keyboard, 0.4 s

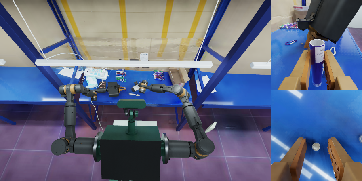R -11 1204 784, -25 89 39, 84 0 54, 21. L -128 1138 738, 97 15 18, 18 -1 -98, 12. Camera 1219, -1 85 53, 100 2 0

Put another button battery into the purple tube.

R> a2 f1 s1 x8 L> x12
